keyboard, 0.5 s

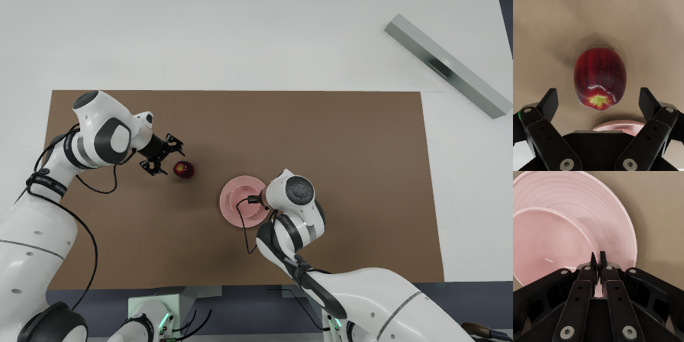R 31 836 29, -24 97 -2, 97 24 7, 6. L -284 801 158, 32 91 -27, 65 0 76, 88. Camera 887, 2 99 16, 100 -2 0

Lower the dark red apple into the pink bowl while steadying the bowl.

R> x6 L> d8 f22 s6
